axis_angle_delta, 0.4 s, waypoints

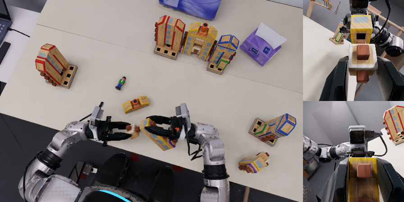R 254 41 183, -27 96 9, 83 28 -49, 31. L 214 92 142, 40 -90 16, -83 -28 48, 31. Camera 137 -22 857, 26 12 -96, 43 -90 0

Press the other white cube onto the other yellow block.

right position: 0.0 0.0 0.0; rotation: -0.37 -0.85 0.39 0.1; gripper: 0.0
left position: 0.4 -0.6 0.5; rotation: 0.34 -0.22 -0.91 0.5; gripper: 0.0
